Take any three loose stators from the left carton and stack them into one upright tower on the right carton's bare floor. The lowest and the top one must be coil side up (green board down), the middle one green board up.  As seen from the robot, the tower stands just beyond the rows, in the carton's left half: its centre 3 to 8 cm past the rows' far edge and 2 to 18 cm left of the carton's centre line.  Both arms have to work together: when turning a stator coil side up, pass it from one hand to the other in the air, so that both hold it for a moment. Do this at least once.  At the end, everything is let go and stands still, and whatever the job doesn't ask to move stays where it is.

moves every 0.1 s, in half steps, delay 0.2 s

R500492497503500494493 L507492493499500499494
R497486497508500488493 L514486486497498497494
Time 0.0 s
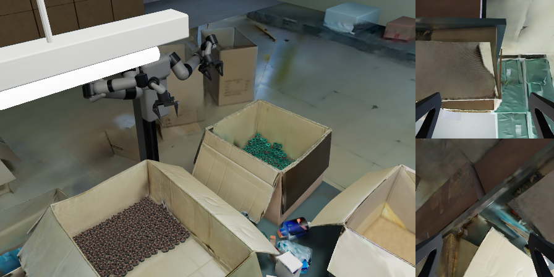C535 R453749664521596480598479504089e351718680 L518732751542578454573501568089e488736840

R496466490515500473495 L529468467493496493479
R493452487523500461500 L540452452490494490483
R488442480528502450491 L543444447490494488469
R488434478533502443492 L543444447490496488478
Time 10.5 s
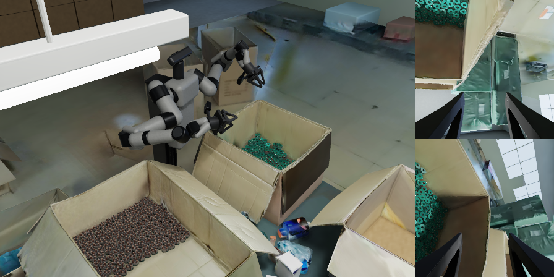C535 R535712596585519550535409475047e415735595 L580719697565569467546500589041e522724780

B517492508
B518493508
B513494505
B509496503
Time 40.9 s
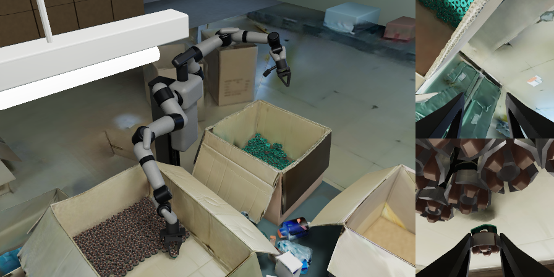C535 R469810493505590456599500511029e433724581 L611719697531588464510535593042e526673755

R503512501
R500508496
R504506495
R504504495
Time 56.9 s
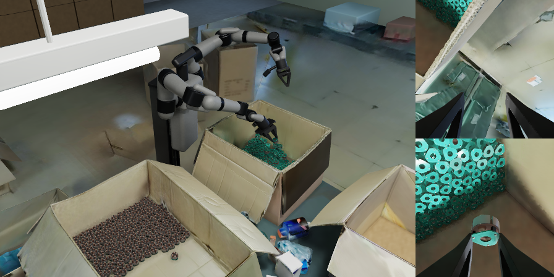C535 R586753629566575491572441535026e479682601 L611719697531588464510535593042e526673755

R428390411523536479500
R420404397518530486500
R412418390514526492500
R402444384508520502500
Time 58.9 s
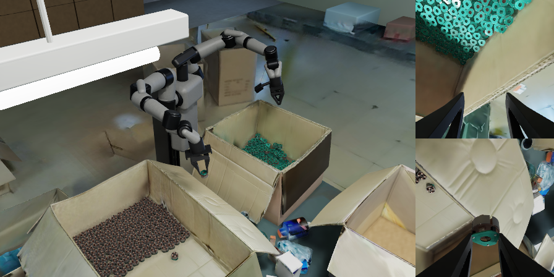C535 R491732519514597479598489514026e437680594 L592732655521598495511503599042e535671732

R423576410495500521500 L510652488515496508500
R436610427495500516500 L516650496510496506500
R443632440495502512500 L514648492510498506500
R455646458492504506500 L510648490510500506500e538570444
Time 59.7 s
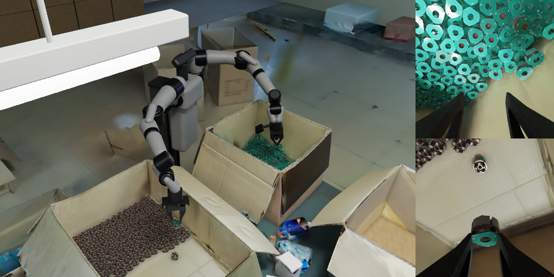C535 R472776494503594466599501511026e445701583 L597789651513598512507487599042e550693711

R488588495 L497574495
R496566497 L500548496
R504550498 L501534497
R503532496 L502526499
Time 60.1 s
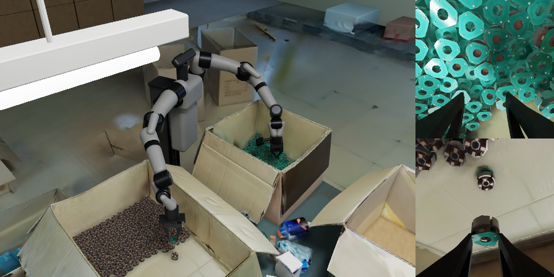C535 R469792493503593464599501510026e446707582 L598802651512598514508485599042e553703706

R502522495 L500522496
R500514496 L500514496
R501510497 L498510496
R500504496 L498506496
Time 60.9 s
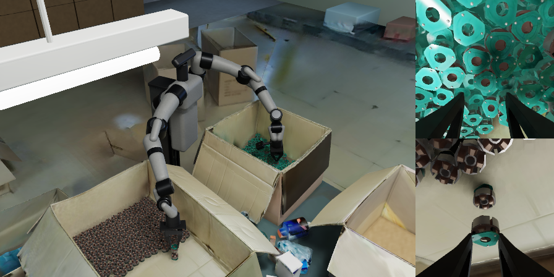C535 R469799493503593464599501510026e448712581 L599807652511598514507485599042e553706705

R500496496 L497500495
L497500495
R501496497 L497500495
R501496497 L500500496
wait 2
R501496497
hold
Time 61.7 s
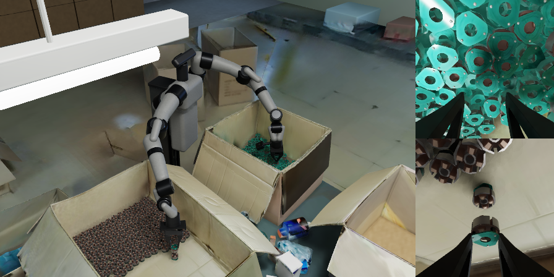C535 R469799493503593464599501510026e448712581 L598807651511598513508486599042e553706705

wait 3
R500502500
R498506501
R496510502
R496516505
R497514506
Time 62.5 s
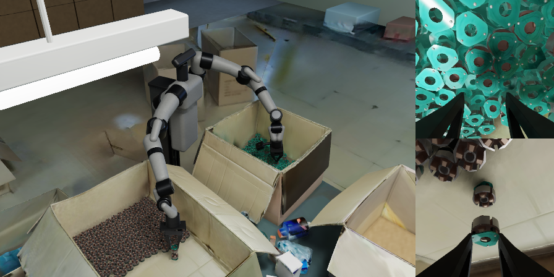C535 R469799493503593463600501510026e448713581 L598807651511598513508486599042e553707705

R496514505
R502516504
R499514503
R504512503
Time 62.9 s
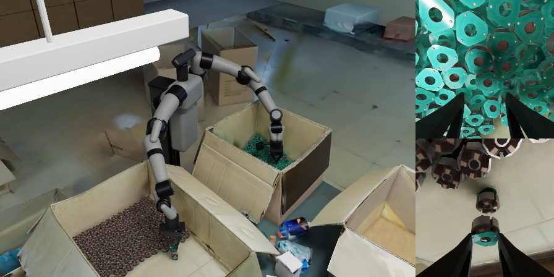C535 R468802493503593464599501510026e448714581 L598807651512598513508486599042e553707705

R502510499
R502510499
R502508499
R502504499
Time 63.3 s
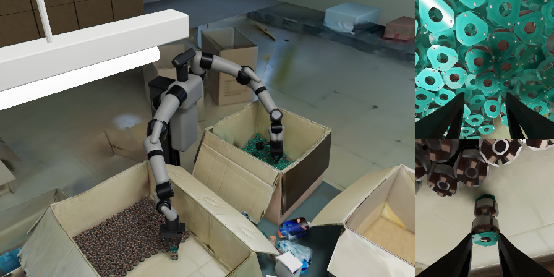C535 R469804494503593464599501510026e449715581 L598807651512598513508486599042e553707705

R502504499
hold
hold
hold
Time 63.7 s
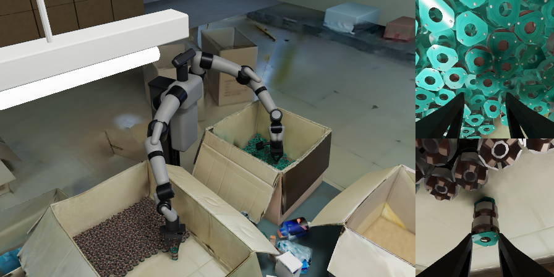C535 R469805494503593464599501510026e449716581 L598807651512598513508486599042e553707705

hold
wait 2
R500498500499500498521 L498504501500500500495
R500500500499500498521 L501506502500500500495
R496502502501500502513 L500510504500500500492
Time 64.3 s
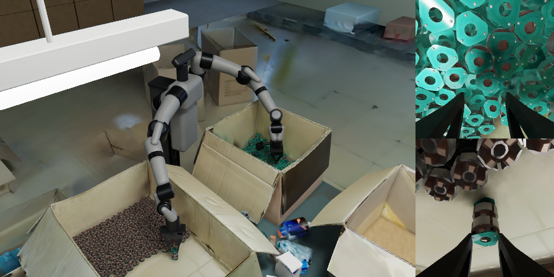C535 R469804493504593463600500510039e449716581 L598807651512598513508486599039e553707705

R497502504 L500512504500500500495
L500510504
R499496503 L503510505
R497492504 L503510505
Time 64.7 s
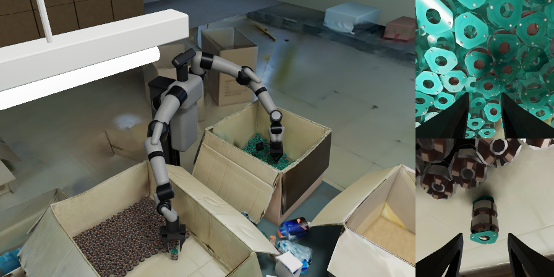C535 R469804493504593463599500510046e449716581 L599809651511598513508486599032e553708705

R497494504 L500510504
R496492505 L499508503
R496488502 L499508503
R498484501 L499508503
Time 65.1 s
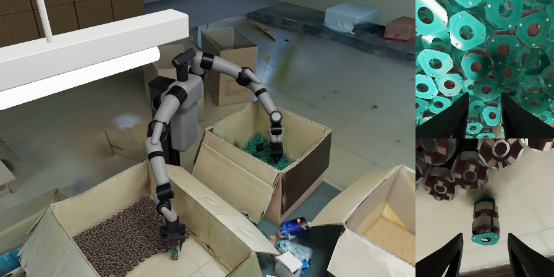C535 R469804494503593463599500510046e449715581 L599811652512598513508486599032e553709704

R496490502 L501506502
R497490504 L501506502
R497492506 L501508502
R497492506 L499510503
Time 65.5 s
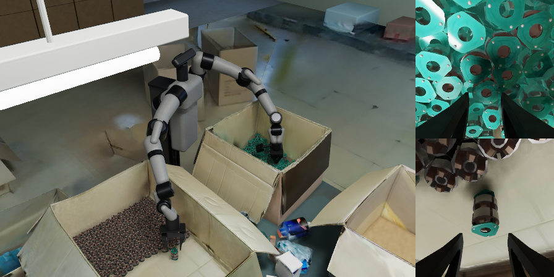C535 R469802493504593462599500510046e448714581 L599812652512598513508486599032e553710704

R496496505 L499512503
R496500505 L501508502
R496500505 L501506502
R496500505 L500502500500500500495
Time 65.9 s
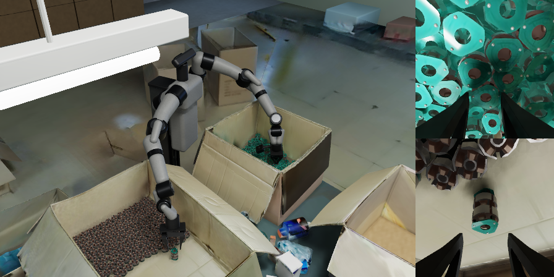C535 R469801493504593462599500510046e448713581 L599814653512598513508486599032e553711704

R496500505 L499502498500500500495
R496500505 L499500498500500500490
R498500505 L500500500500500500490
R497500504 L498500501500500500495
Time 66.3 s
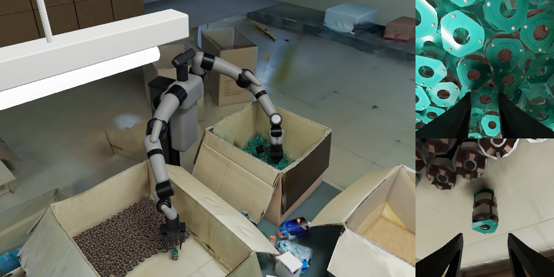C535 R469802493503593463599501510046e448713581 L599814653512598513508486599027e553711704

L498500501500500500495
L500500500500500500495
L500500500500500500505
hold
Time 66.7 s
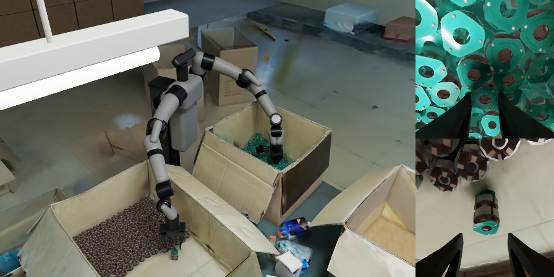C535 R469802494503593463600501510046e448713581 L599814653512598513508486599027e553711704

hold
R498490501 L497494499
R500484500 L497488499
R499462498 L496472497
R499448498 L496454497
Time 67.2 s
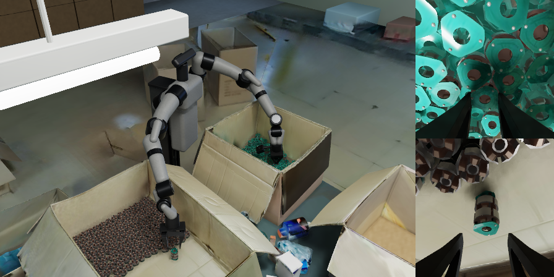C535 R469800494503593463599501510046e447711581 L599814652512598513508486599027e553710704

R500426496496500497500 L496428497497500499500
R500414496 L495414498495500498500
R501396502489494497500 L490388494483498498500
R503382505481488494500 L485372492476498497500
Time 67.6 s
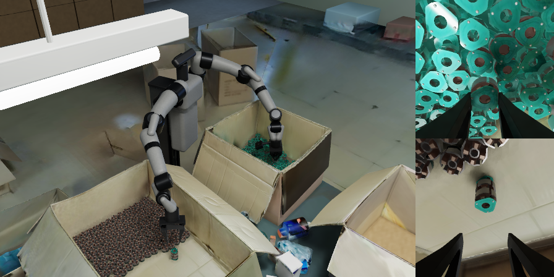C535 R469788495503593463599501510046e442703584 L596802650510599510509489599027e552702709

R505362509473486492500 L484356491469498496500
R505344509467484488500 L484350491467498497500
R509340518466482487500 L479350491465496498500
R509342520468482487500 L476346485465498498500
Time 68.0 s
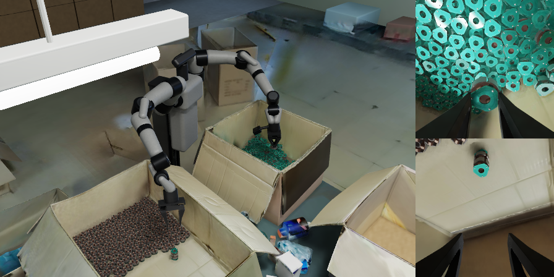C535 R471760499514585449597498523046e429687593 L591772647511598486508513599027e546685722

R524356541482482483500 L469348476464496505500
R539366561495480478500 L461350469465494514500
R557394585514480472500 L452370462468488529500
R570406597525482466500 L450386457470484541500
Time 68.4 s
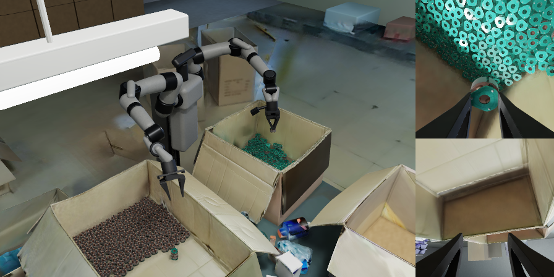C535 R476735508528577443593492535046e418679603 L585746641507593464504536593027e540676731

R581424604536482465500 L448414453474484553500
R579440605543482466500 L451434451479482559500
R578458603550484466500 L463462456486478562500e515512485
R579468601553484467500 L463478456487480566500
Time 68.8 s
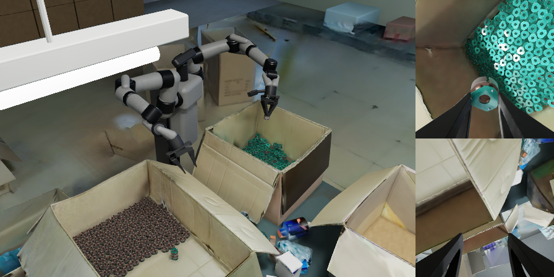C535 R491721530554579470582459539046e414677607 L574725631481581445477551583027e539675733

R581476602556484468500 L461484453490482566500
R578486603558484469500 L465490455490482566500
R575492603559484471500 L465492455491484568500
R575494603559484471500 L463494456492484570500
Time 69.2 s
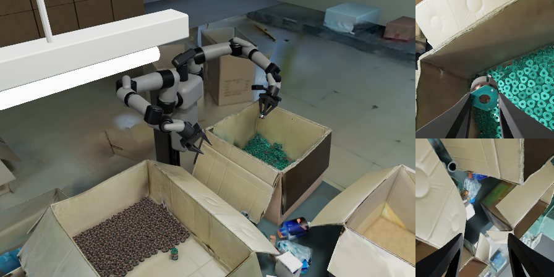C535 R507714552574567508564426523046e416678605 L567720621456560433443539573027e543679731

R581492609557484472500 L457494453492486570500
R581488609557484472500 L456492451489484569500
R580488603551486473500 L458490450490484566500
R579492594546490476500 L458494452491486564500
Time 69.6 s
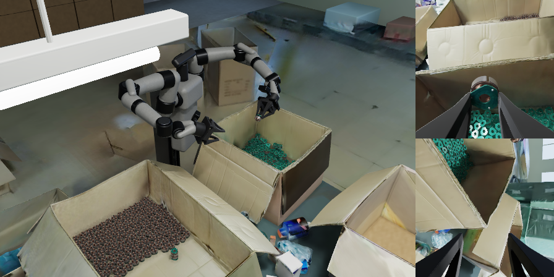C535 R522711574583540540545411495046e420680602 L561718612443528423422510562027e548686729

R577502577529492487500 L461492457492488557500
R574510558512496493500 L464494462494492548500
R555508534 L475494475496494531500
R533510523 L482494483497496520500
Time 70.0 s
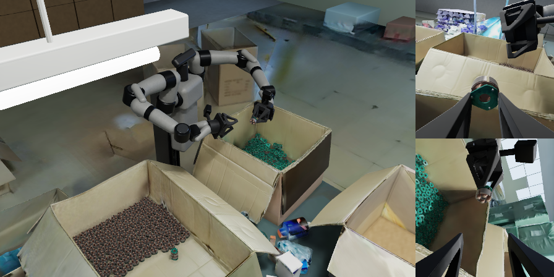C535 R538711591584519551535409476046e425682598 L554717602446499416418479553027e552694726

R516508505 L489494492498500510500
R507504501 L492496498
R504504500 L496494500
R504504498 L496494500
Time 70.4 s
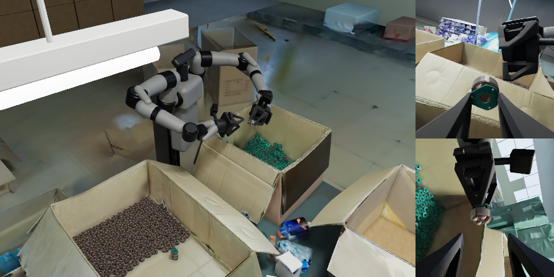C535 R541712592584519552535409476046e427683596 L552717600447495415419475552027e553696725

R504504498 L496496500
R504504498 L496496500
R504504498 L496496500
R504504498 L496496500
R504504498 L496496500
L496496500
L496498500
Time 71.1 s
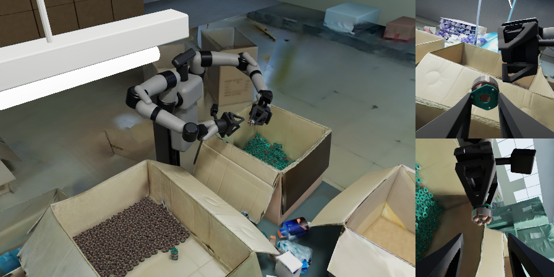C535 R541712593584519551535409476046e428683596 L552717600447495415419474552027e553696725

L496498500
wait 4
R506502503
R510504506
R520510512503498501500
R529514516
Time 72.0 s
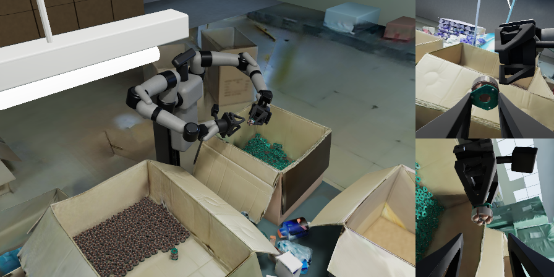C535 R542712593584519551535409476046e429683596 L552716600447495416419474553027e553696725

R536514521502498499495
R536512524502498499495
R530506522502498499494
R525504521
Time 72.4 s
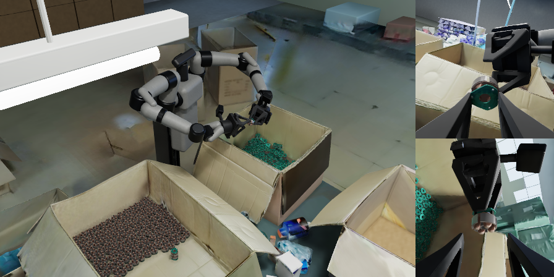C535 R549715596584518551535410475041e433684594 L552716600447495416419474553027e553696725

R516502514
R510500510
R506498506499498498495
R502498504499498498495
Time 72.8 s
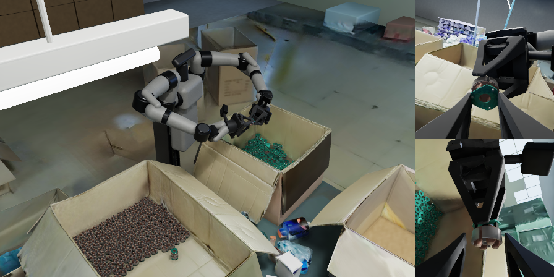C535 R552716599583518552535410475039e435685592 L552716600447495416419474553027e553696725

R501496502500500500490
R500494500500500500490
R500494500500500500490
R500496500500500500490
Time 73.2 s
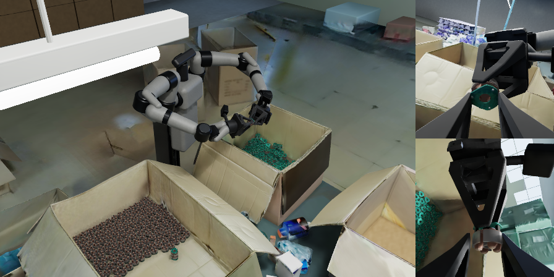C535 R552716599583518552535409476027e436685592 L552717600446495416419474553027e553696725

R500496500500500500495
R500496500500498500495
R500496500500500500495
R501496502500498500505
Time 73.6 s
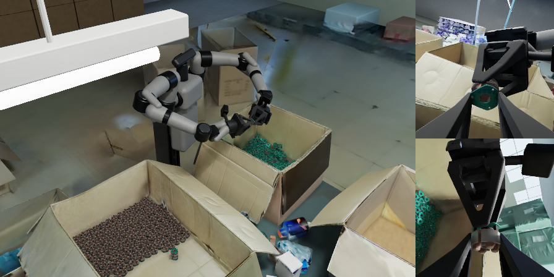C535 R552716599583518552535409476027e436685592 L552717600446495416419474553027e553696725

R500496500
R499496503
R501496502
R501496502
R501496502
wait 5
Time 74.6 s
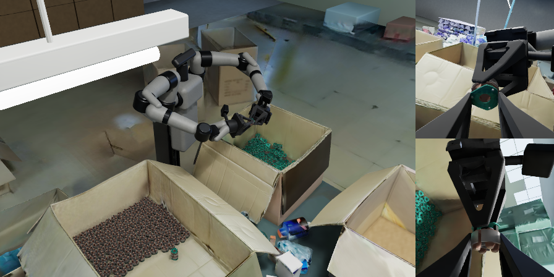C535 R553716599583518552535409476027e436685592 L552716600447495416419474553027e553696725

hold
hold
L501500502500500500514
L501500502500500500513
R494498492 L510500515500500500509
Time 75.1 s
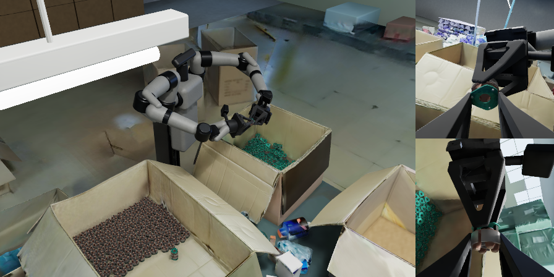C535 R553716599583519553535410476027e436685592 L552716600447495416419474553031e553696726

R488498482 L518502529
R472500452497504499500 L545502562
R457500428496506500500 L561502590
R438500401479510507500 L572504602
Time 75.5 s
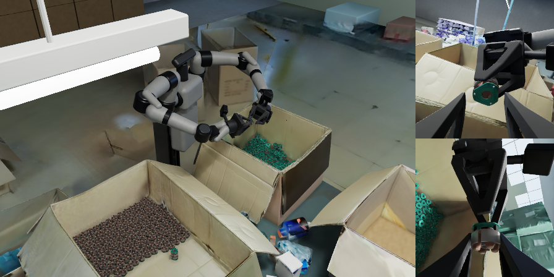C535 R549717595582518554536409477027e434685593 L556715609445494417420475554039e551695732

R426504395465512514500 L572506602
R414502385450518517500 L554508576
R411496384441518518500 L541508551
R407494382438518520500 L518506522
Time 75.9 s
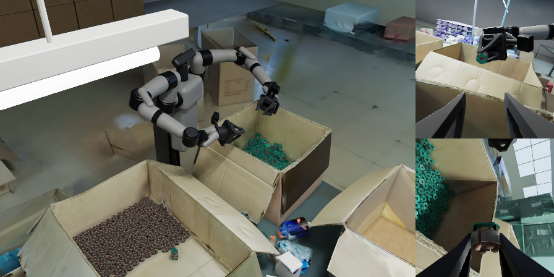C535 R534719575582540540545411497027e428683596 L568715626446494416419475554039e548693740

R406494383436520520500 L508506507
R404496383435520523500 L506508503
R408492382434520521500 L506508503
R409490381433522520500 L505508502
